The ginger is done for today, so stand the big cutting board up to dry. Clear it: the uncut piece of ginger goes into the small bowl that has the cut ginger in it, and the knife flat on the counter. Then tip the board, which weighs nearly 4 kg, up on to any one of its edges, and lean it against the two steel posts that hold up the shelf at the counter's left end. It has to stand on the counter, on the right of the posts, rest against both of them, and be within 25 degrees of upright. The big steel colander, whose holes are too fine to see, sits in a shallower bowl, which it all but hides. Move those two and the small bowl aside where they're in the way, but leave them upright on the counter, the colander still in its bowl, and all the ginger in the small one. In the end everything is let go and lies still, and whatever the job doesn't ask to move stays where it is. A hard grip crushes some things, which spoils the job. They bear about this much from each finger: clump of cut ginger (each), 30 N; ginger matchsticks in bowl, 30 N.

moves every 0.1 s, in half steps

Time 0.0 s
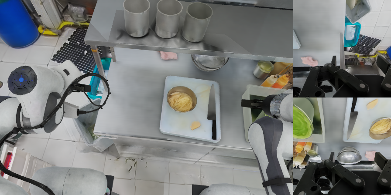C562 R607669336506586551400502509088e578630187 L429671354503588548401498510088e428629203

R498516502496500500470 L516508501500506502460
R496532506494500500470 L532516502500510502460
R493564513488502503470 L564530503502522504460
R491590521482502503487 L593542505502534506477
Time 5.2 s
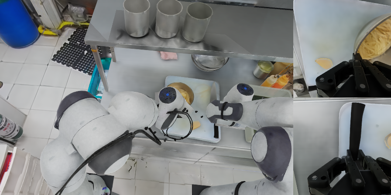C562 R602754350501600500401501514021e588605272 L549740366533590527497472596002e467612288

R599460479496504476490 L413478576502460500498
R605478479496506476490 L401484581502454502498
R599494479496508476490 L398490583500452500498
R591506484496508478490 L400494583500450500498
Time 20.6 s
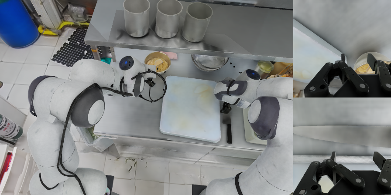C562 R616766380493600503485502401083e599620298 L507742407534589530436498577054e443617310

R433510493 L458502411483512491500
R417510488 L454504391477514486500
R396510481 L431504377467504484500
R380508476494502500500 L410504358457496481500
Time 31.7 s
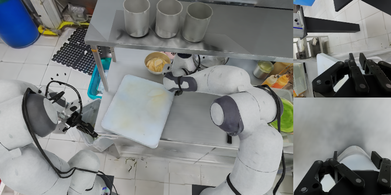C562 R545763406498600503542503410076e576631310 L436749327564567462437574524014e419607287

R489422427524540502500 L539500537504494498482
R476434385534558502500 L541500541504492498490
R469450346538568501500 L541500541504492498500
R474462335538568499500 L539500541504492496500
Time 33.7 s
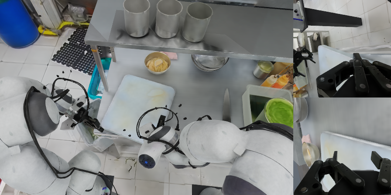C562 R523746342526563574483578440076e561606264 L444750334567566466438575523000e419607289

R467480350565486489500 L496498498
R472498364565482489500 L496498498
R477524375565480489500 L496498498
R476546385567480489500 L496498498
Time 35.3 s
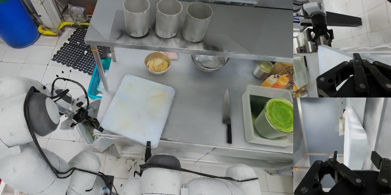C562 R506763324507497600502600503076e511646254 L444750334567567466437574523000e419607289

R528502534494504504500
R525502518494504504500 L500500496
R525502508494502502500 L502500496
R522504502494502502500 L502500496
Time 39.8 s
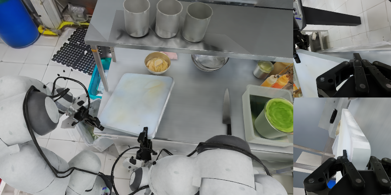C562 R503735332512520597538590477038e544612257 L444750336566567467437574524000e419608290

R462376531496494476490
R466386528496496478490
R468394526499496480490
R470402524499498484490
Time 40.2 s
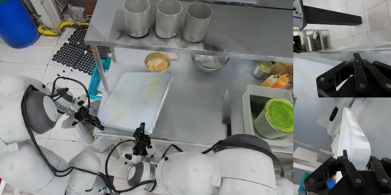C562 R500727334511523597546585474037e552609256 L444751337567566467437575523000e418608291

R469408522499498486490
R471412522501500488490
R471416520501500488490
R473422518501500492490
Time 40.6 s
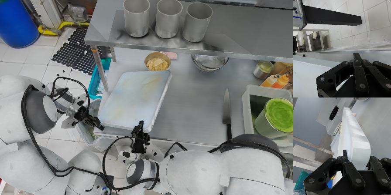C562 R499724335511525596550582473037e555607256 L444751337567566467437575523000e417608291

R477428518504500494490
R479430516504502496490
R479432516504502496490
R479432516504502496490
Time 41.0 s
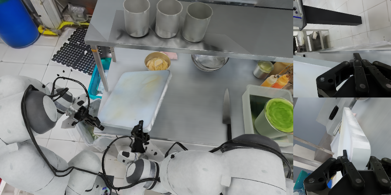C562 R498724336512525596550582473037e555607256 L444751337567566467437575523000e418608291

R479432516504502496490
R481436515504500496490
R489448511504500496490
R496464506
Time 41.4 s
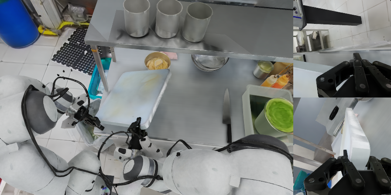C562 R496718338513526596551581471036e558606256 L444751337567567467437574523000e418608291

R500476502506500498490
R502486498506500500490
R502492494506500500490 L502500496
R502492494506500500490 L502500496
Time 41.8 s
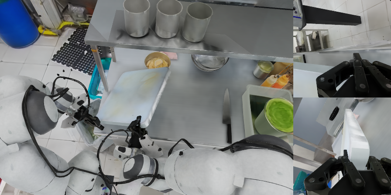C562 R496716338513525596551581472035e560606255 L444750337567567467437574523000e418608291

R502494494506500500490 L502500496
R500496494 L502500496
R497498492 L502500496
R497498492
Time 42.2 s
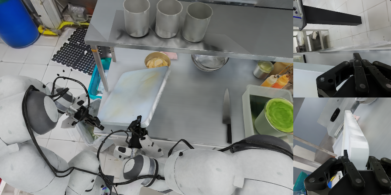C562 R496715338513524596552581473035e560606255 L444750337567567467437574523000e418608291

R498500494
R496500496
R496502496
R496502496
R496502496
R496502496
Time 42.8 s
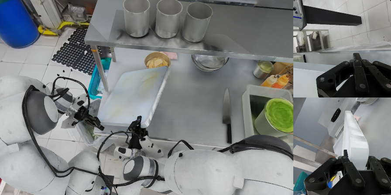C562 R496715338513523596552581473035e560606255 L444750336567567467437574523000e418608291

R496502498
R496502498
R496502500
R496502500
R496502500
R496502500
L499498508
L499498516
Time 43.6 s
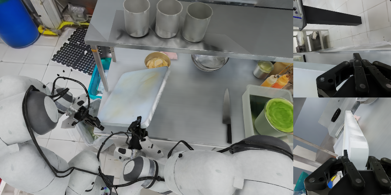C562 R496715337513523596551582474035e559606255 L444750336567567467437574523000e418608291

L500496524502498500500
L498494532
L497492536
L497492538
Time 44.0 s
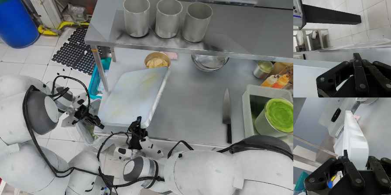C562 R496715337513523596551582474035e559606255 L444750339567567468437574524000e418608291

R494500506 L499496536
R493496513500498496490 L500500532500498498500
R491494517 L502504530
R488490523499498492490 L502508530
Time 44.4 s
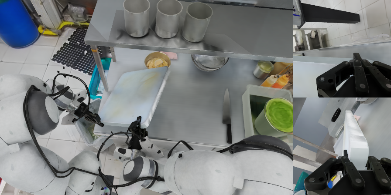C562 R496715337513523596551582474035e559606255 L444749341566568469436573525000e419608291

R486486529497498490490 L504510532498496496500
R484484533497498488490 L504510534498496496500
R487482539497498488490 L507512538498494496500
R489484541497500488490 L507512544500494496500
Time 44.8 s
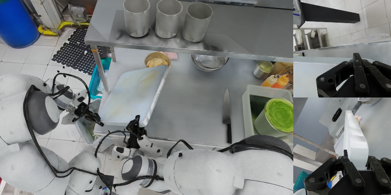C562 R494713338513523597554580474035e559606255 L444749342566568469436573525000e419608291

R491484545495500488490 L507512546500494496500
R493486547495500488490 L508512550500494496500
R493486549495500488490 L510512551500494496500
R495488548493500488490 L510512553500494496500
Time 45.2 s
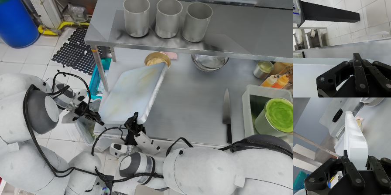C562 R493710341514522597556579474035e560606255 L444749343566568470436573525000e418608291

R497490548493498488490 L510512553500494494500
R497492548491498489490 L510512555502494494500
R497494548491498489490 L510512555502494496500
R497494548491498489490 L510510557502494496500
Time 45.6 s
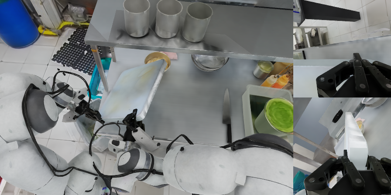C562 R492708344515522596558577473035e560606256 L445748345567568470437573525000e417609292

R497494548491498489490 L510510557500494496500
R497494548491496489490 L510510557500494496500
R497494548491496489490 L510512557502494496500
R497494548491496489490 L510512557502494496500
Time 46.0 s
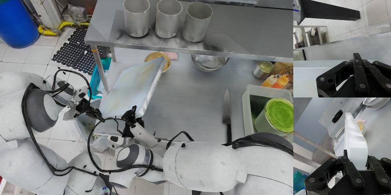C562 R491706347516523596560575472035e560606257 L445748348567568470437573525000e417609293

R495494548491496489490 L510512557502492496500
R495494548489496489490 L510512559502492496500
R495494548489496489490 L508512562502492496500
R495496548489496489490 L508512562502492496500
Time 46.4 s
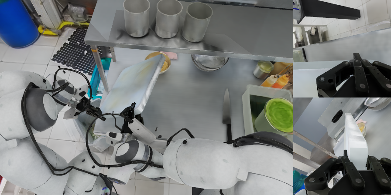C562 R490704350517524596562573471035e560606257 L446748350567568471437573525000e417610294

R497496548491496489490 L510512561502492496500
R497498548491496489490 L510512561502492496500
R497498548491496489490 L511512563502492496500
R496498550491496487490 L511512565502492496500
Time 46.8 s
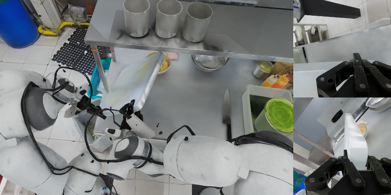C562 R489702353517525595564570470035e560606258 L446747352568568472437573525000e416610295

R496498550491496487490 L511514565502492496500
R496500550491496487490 L511514567502492496500
R494502551491496489490 L509514568502492496500
R494502551491496489490 L509514570502490496500
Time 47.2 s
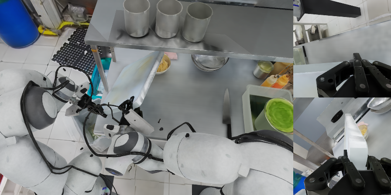C562 R489701357518525595567568469035e560606259 L447747354568568472437574525000e415611296

R494504553491496489490 L509514570504490496500
R494504553491494489490 L509514570504490496500
R494504553491494489490 L509514570504490496500
R494504553491494489490 L509514570504490496500
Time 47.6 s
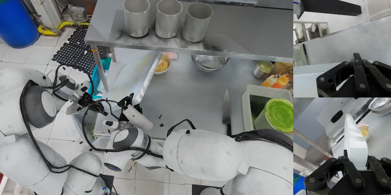C562 R488699360519526595568566469035e560606259 L448747357569567473437574525000e415611297

R494504553491494489490 L511514571504490496500
R496506554491494489490 L511514571504490498500
R496506554491492489490 L513514571504490498500
R498506554491492489490 L513514571504488498500
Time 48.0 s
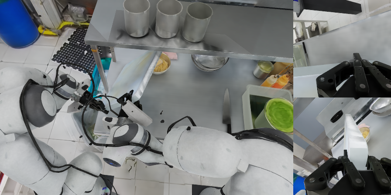C562 R488698363519526595570564468035e560606260 L449747360569567474437574525000e414612298

R500508554491492489490 L515514571504488498500
R500508554491492489490 L517514571504488496500
R502508554491490489490 L517514571504488496500
R504510556493490490490 L519514571504488496500
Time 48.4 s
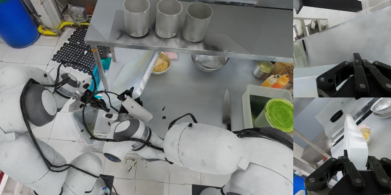C562 R489697367519527594572562468035e560606261 L450747362570567476437574524000e414612299

R506510556493490490490 L519514571502488496500
R506510554493490490490 L521514571502486498500
R508510554493488490490 L521512569502486498500
R510510553493488490490 L523512569504486498500
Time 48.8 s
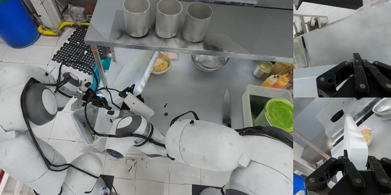C562 R490696370518527595573560469035e560606262 L453747365570567478436574522000e414613300

R512512551493488492490 L523512567504488496500
R514512549491488493490 L523510565504488496500
R515514547492488495490 L522510563502488496500
R517514545492488495490 L524510560502488496500
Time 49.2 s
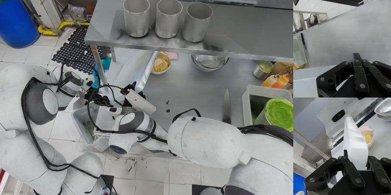C562 R491696374517526595574560470035e561606263 L455747368571568480436574522000e414613301

R519514545492486495490 L524510558502488496500
R521514543492486495490 L524510556502488496500
R523514540492486497490 L524510554502488496500
R525516538492488497490 L524510552502488496500
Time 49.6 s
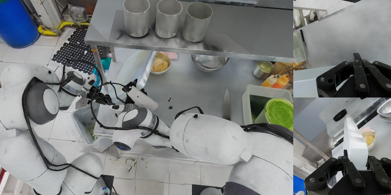C562 R493696378515526595576559472035e562606263 L458747370572568483436574521000e415614301

R527516536492488497490 L524510550502488498500
R528516534492488499490 L523510548500488498500
R530516534490488499490 L523510546500488498500
R532518534490488499490 L523510544500488496500
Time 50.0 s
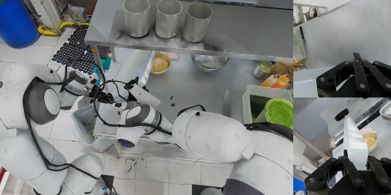C562 R495695381513525596577558474035e563606264 L460747372572568485435573519000e415614302

R534518532490488501490 L523510542500488496500
R536518530490488501490 L521512541500488496500
R536520530490490501490 L521512539500490498500
R536520528490490501490 L521512539500490498500
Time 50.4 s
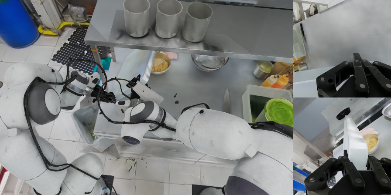C562 R497695384510526596578558477035e564606264 L463747374573567487435574518000e416614302

R536520526490490501490 L519512537500490498500
R536520526490490501490 L519512535500488498500
R531520520490492501490 L512512533500490498500
R527520516490494501490 L508514530500492498500
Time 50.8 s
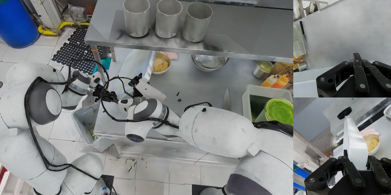C562 R498695385508525596579557478035e565606265 L465747375573567488435574517000e416614302

R525522512490494501490 L504514528498492498500
R523522512490494501490 L504514528498492498500
R523522512490494501490 L504514528498492498500
R523522512490494503490 L504514528500494498500
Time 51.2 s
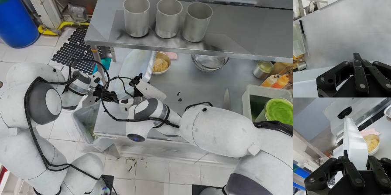C562 R499695386507526596579557479035e565606265 L465747376573567489434574516000e416614303

R521520511490496503490 L504512526
R519518507492496503490 L502508522
R512514503492498501490 L501504518
R508512499494498500490 L499500512
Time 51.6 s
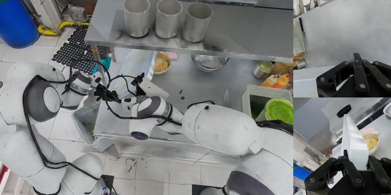C562 R501697387507528596579557478035e566605265 L466749378574566490435575514000e414616305

R504508498 L497496508
R500504496 L496494506
R500504496 L494494504
R500504494 L494494504
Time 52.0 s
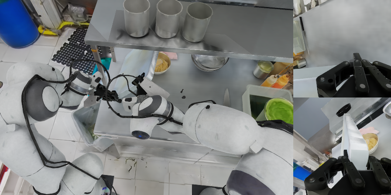C562 R501697388506529596579558478035e566605265 L466749378575566490436575514000e413616305

R500504494 L494494504
R498504494 L496494504
R500504494 L496494504
R500504494 L496494504
R500502496 L496494504
R500502496 L496494504
R500502496 L496494504
R500502496 L494494498
R500502496 L494494494
R494498498498498496490 L493494486
R488494501498498494490 L491494481
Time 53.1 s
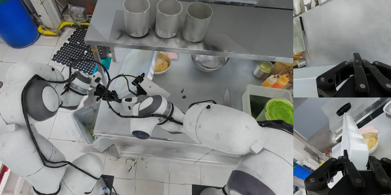C562 R501698387505529595579557478035e566605265 L465749378575566490436575514000e413616305

R480488503497498492490 L483490463
R474482508497498492490 L476486446
R467476512497500490490 L443476428
R461472517497500490490 L411468410
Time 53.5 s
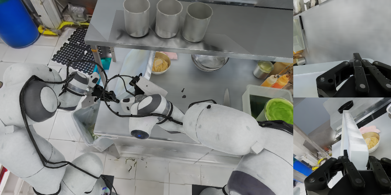C562 R498696387503531595583552480035e566605265 L461748377575566492435575512000e412615303

R452466523497502488490 L369460403
R442464528499500486490 L337458403500506504500
R428466529501500480490 L319458409498508504500
R416470530502498474490 L320458415498510504500
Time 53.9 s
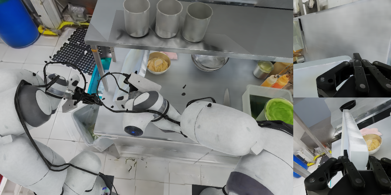C562 R492692387503533594589542482035e565606265 L437744370574567494434574511000e411612295

R402476527504496468490 L326458424500510500500
R392480526507496463490 L333458434500512500500
R386484526509498463490 L353462440500512498500
R382486526509500463490 L374466445498512498500
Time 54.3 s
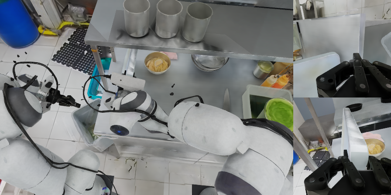C562 R479690387504533594597520489035e558608267 L409738365573568495433573512000e407612291

R382490528510502465490 L412476452498512496500
R384492532508504469490 L441486458498512494500
R392492534508506475490 L473494464498514494500
R398492537509508479490 L495498464498514494500
